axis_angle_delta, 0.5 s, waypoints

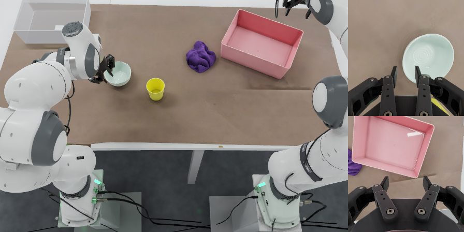R 552 -427 323, 5 0 -100, -18 -98 0, 71. L 423 311 84, 13 -12 -98, 76 -62 18, 36. Camera -276 30 1121, 45 0 -89, 1 -100 1

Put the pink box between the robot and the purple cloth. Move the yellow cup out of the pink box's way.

right position: 0.5 -3.3 -5.6; rotation: 0.64 -0.04 -0.76 2.6; gripper: 5.9
left position: -2.5 -4.4 4.1; rotation: 0.10 -0.74 0.66 1.5; gripper: 4.2
